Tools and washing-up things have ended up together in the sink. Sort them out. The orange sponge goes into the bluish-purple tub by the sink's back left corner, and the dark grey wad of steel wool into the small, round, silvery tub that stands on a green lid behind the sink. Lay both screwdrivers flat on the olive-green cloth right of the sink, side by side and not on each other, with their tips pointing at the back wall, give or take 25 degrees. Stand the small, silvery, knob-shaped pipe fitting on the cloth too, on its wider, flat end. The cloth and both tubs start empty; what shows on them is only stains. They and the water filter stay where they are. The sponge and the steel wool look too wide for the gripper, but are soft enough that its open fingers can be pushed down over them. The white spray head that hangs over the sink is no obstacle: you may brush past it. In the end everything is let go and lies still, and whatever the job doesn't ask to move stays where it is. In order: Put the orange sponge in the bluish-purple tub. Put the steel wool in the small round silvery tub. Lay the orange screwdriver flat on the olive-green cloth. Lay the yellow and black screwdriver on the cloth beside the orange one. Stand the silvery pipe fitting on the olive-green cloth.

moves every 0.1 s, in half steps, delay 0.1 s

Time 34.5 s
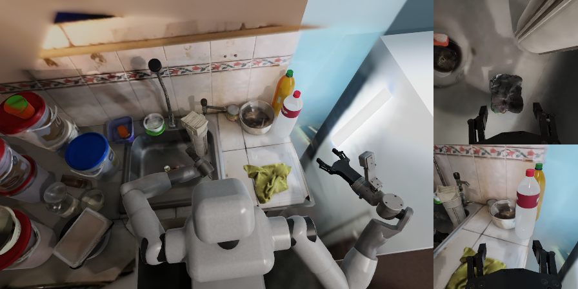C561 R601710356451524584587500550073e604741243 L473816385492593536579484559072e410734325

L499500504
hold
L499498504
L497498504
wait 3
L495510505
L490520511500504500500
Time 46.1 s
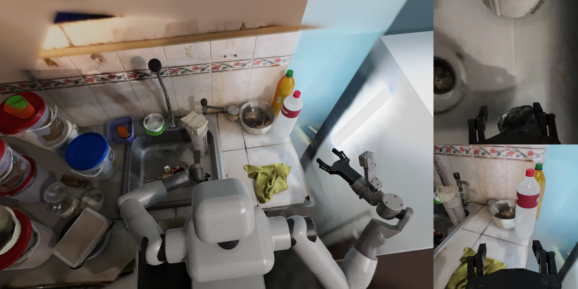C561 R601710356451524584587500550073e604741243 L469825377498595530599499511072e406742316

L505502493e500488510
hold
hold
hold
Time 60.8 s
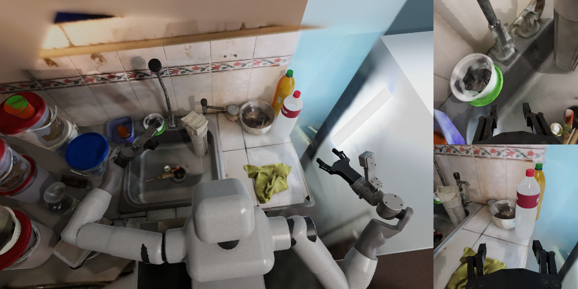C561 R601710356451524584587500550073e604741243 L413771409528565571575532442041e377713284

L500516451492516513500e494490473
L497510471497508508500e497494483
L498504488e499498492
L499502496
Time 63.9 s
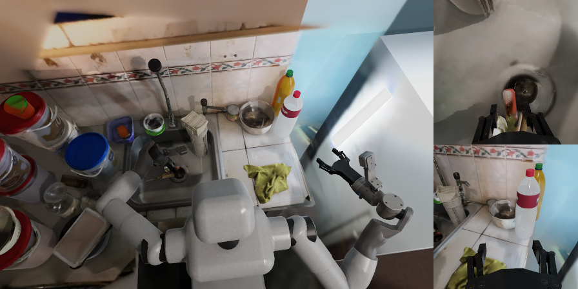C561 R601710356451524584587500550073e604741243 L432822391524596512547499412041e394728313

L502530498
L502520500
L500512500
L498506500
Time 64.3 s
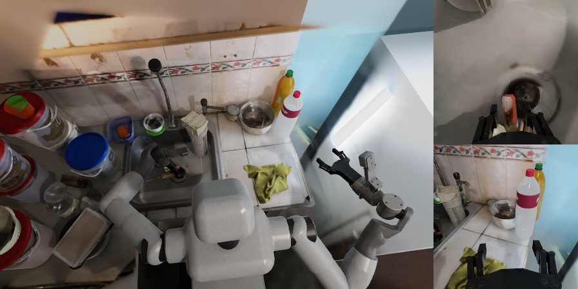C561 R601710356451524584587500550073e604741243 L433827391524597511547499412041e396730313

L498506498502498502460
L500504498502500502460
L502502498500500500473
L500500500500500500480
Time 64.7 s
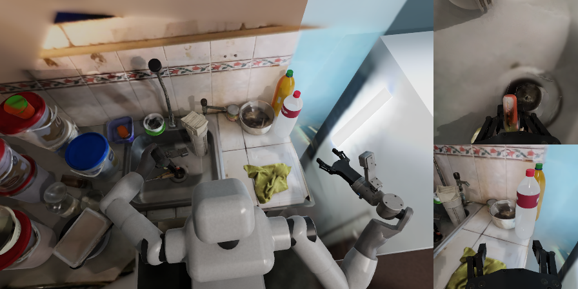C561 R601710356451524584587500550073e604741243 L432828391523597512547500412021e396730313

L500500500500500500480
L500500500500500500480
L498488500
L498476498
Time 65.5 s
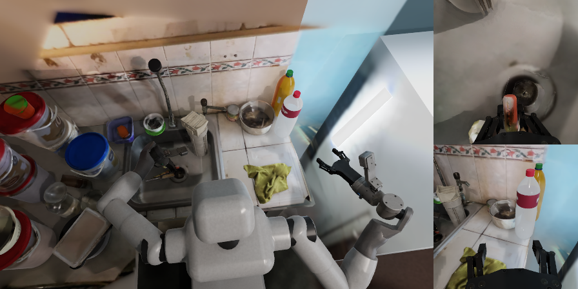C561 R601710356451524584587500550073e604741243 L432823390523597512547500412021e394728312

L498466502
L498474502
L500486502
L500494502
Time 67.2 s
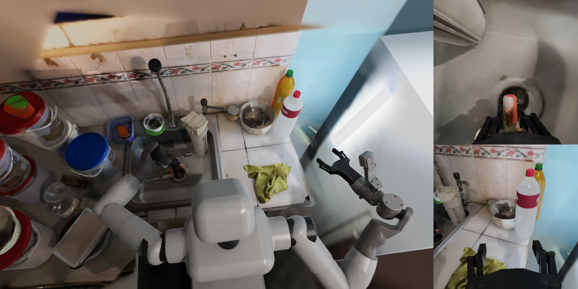C561 R601710356451524584587500550073e604741243 L443813389529594518531508405021e391729307

L585422478538546492490e483526446
L577406474543544497490e483524444
L565396472546542502490e485520443
L552394470545540508490e487516445
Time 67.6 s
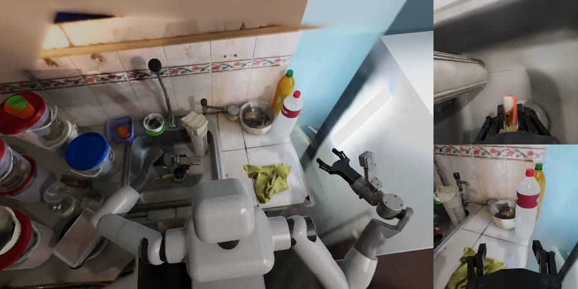C561 R601710356451524584587500550073e604741243 L458796385539586533500536407021e388734297

L540396470545536512490e488512449
L532404469543532511490e490506454
L521420471536526512490e491502460
L514442476527518511490e493500470
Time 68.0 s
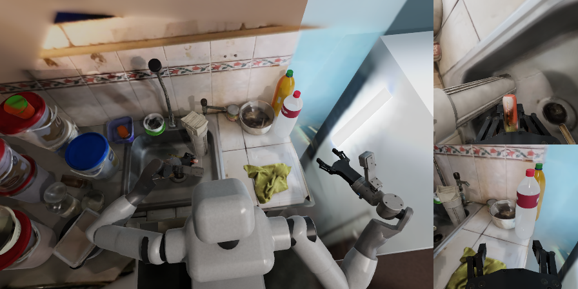C561 R601710356451524584587500550073e604741243 L465775380542576549474562426021e385736287

L511466484515510507490e497500483
L506488491504504503490e499502494
L501498496
hold
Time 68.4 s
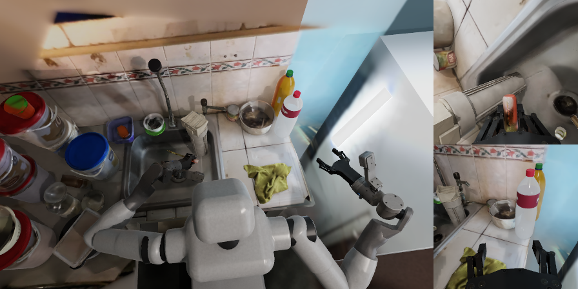C561 R601710356451524584587500550073e604741243 L466769378542573554467567434021e384736284

hold
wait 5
L508502501500502498490e504504503
L532506501497506493490e511512516
L564512503492514488490e524524539
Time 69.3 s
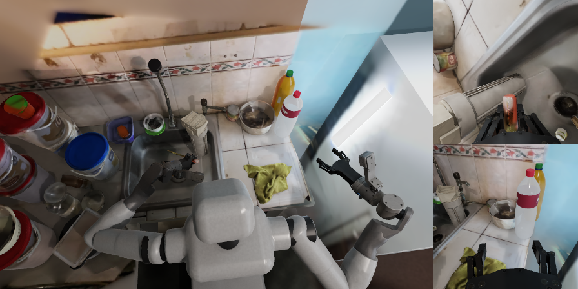C561 R601710356451524584587500550073e604741243 L468769377543573553467567434021e385737285

L599512500487522484490e536530561
L627510495485530481490e550530579
L654504487485540483490e563526596
L673498474484548487490e579516611
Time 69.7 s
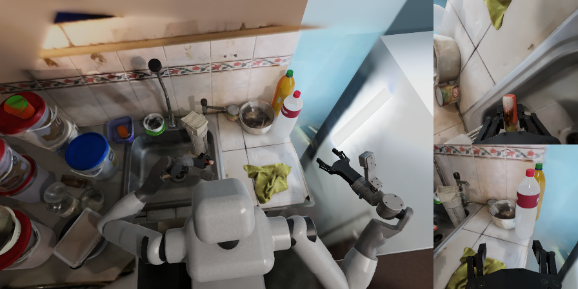C561 R601710356451524584587500550073e604741243 L489771376560571536463565434021e393742297

L684490458488554490490e592500619
L680490441490560496490e600482618
L669494425491562505490e611462614
L651496420496560512490e616446605
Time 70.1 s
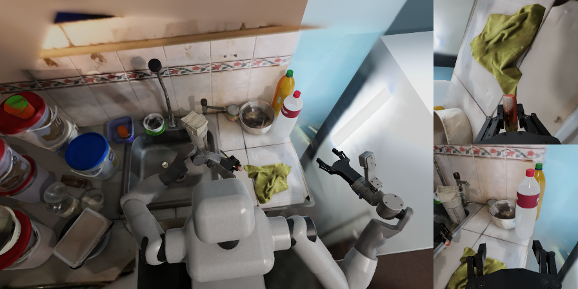C561 R601710356451524584587500550073e604741243 L525770365572569502442561446021e412741319

L625504420501558516490e617434591
L598512423507554521490e614426572
L574520435508546526490e606426554
L551522448510538526490e595430538
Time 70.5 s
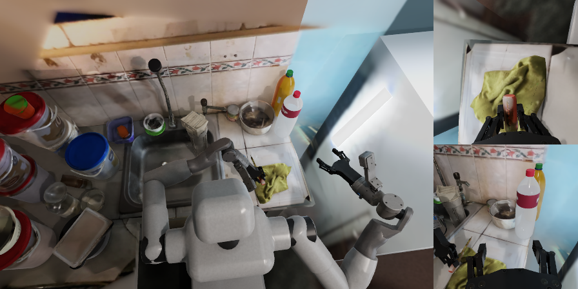C561 R601710356451524584587500550073e604741243 L550771348559577475420553474021e434729336

L534522465510530522490e577440523
L520518479510522516490e557454514
L508512491506512511490e534472506
L500506500503504507490e514486502
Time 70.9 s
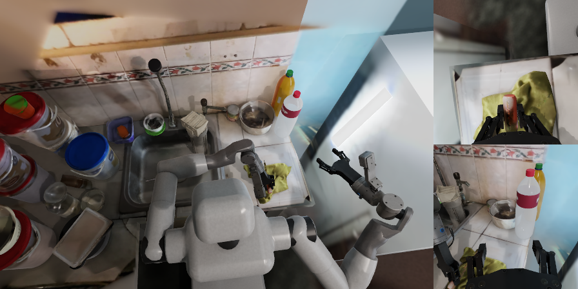C561 R601710356451524584587500550073e604741243 L556774341543585469410543494021e448719341

L500504502
hold
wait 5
L500512500
L500524498
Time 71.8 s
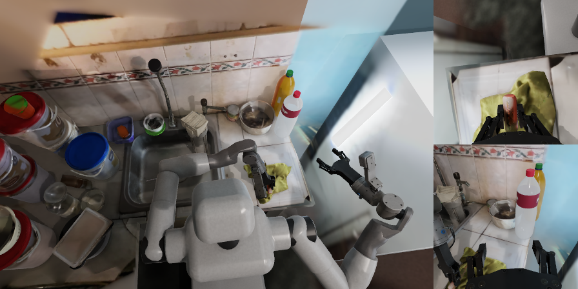C561 R601710356451524584587500550073e604741243 L556775341541586470409542495021e450717341

L501528496e497484504
L501528496e499478504
L495528503
L496518499
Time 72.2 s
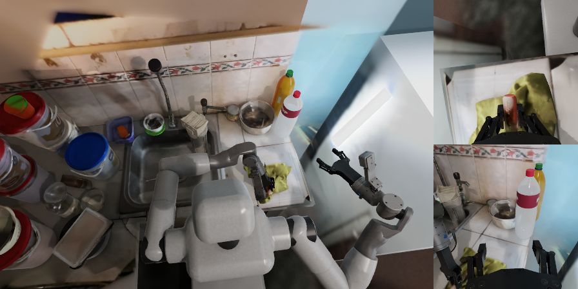C561 R601710356451524584587500550073e604741243 L556780340541586470409542495021e450716342

L500514498
L500518498
L500514498500500500514e502492502
L500506498500500500513e500488502
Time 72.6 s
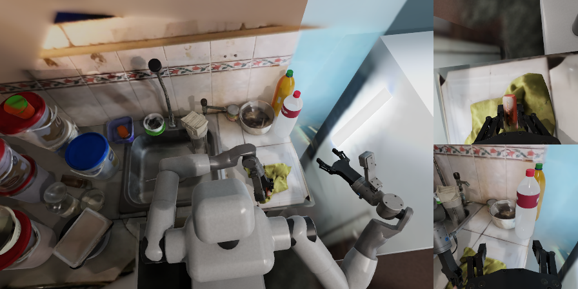C561 R601710356451524584587500550073e604741243 L556783340541586470409542495021e451716342

L500500502502500500511
hold
hold
hold
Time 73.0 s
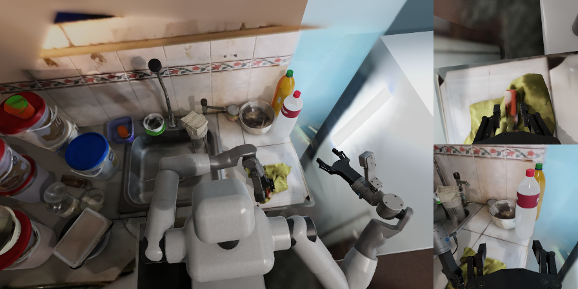C561 R601710356451524584587500550073e604741243 L556784340541586470409542495032e451715342

hold
L498488502
L495476503
L495468505
L497476504
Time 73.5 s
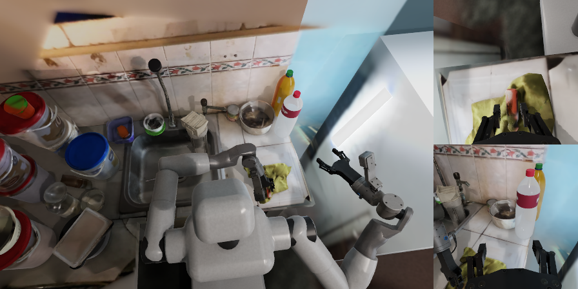C561 R601710356451524584587500550073e604741243 L556781340541586470409542495032e450714342

L497476506500500500506
L495474505500500500506e495466503
L495470505e495460503
L493480507
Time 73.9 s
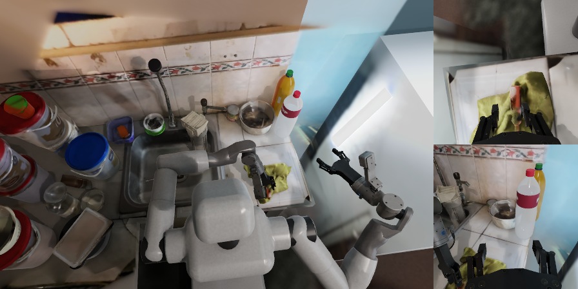C561 R601710356451524584587500550073e604741243 L555776341542586469409542495038e449710343

L495490503
hold
hold
hold
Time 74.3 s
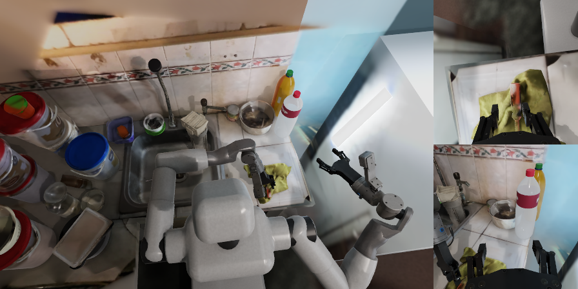C561 R601710356451524584587500550073e604741243 L555774341541586470409542495038e448707343

hold
L492496509498494500500e488502500
L471488530494480499500e460510499
L436478552490462500500e420518493
L403472569486446500500e387526483
L379468571482438501500e370528468
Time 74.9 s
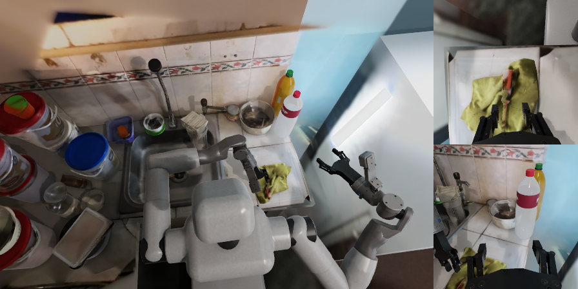C561 R601710356451524584587500550073e604741243 L546771349546585475412541475038e437709341

L359470564481436503500e366528453
L356472551483438503500e372524442
L363478534483444503500e389518437
L389486518487456504500e416512443
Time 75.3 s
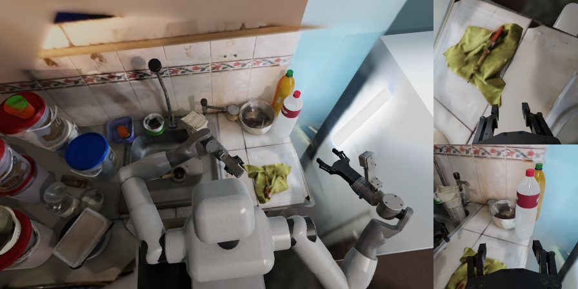C561 R601710356451524584587500550073e604741243 L518765362553584487432533434038e413714333

L430492506491474503500e449508463
L474496500496490501500e480504485
L496500499
hold
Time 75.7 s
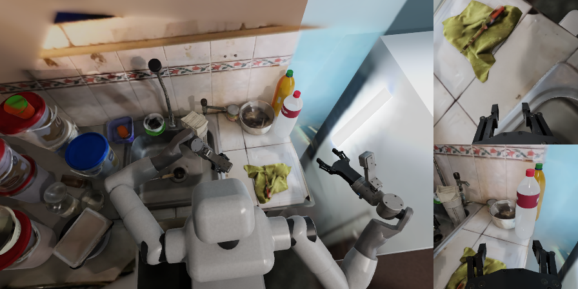C561 R601710356451524584587500550073e604741243 L506763364553584491443528422038e403715326

hold
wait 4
L474522524497488504500e491506492
L402584577491456515500e476520474
L293664623481420531500e456536450
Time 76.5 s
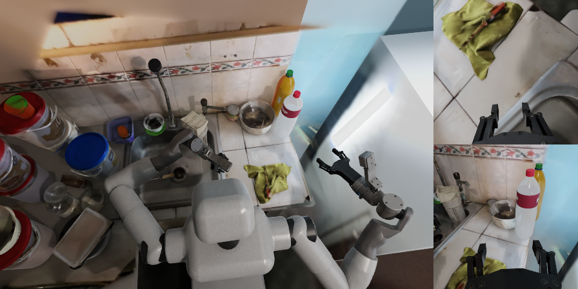C561 R601710356451524584587500550073e604741243 L502767367552585494448526418038e402716325

L341624577484444522500e468526462
L289646550483436532500e465526454
L203682529478418547500e459528440
L266640505480438535500e468520452
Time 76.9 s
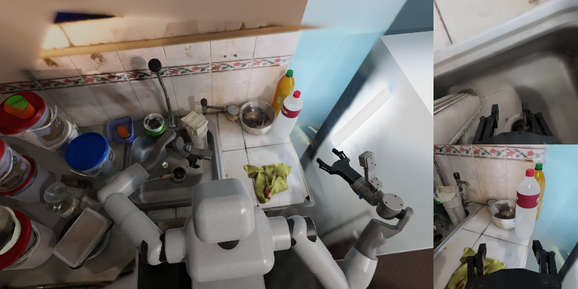C561 R601710356451524584587500550073e604741243 L461796384531595505490509401038e395722317

L308604470485454530500e476514461
L341576471489464527500e483510469
L385552471491476517500e486504477
L477512492
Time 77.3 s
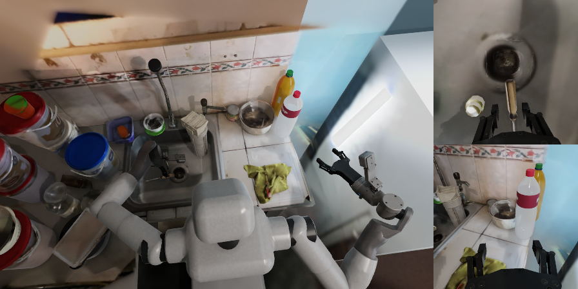C561 R601710356451524584587500550073e604741243 L422817381509600502522500402038e390725308

hold
hold
hold
L498512500
L498524498
